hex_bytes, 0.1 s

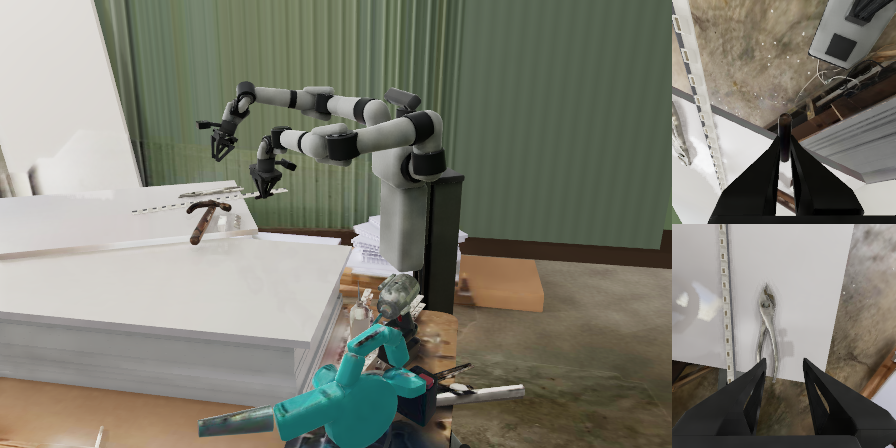R -422 540 2171, -39 90 -18, -45 -1 90, 44. L -235 613 1961, -11 98 15, 62 19 -76, 11. Camera 880, 0 34 94, 100 0 0

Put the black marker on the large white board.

80080080080080080080479275F80D80B7DC776FFF
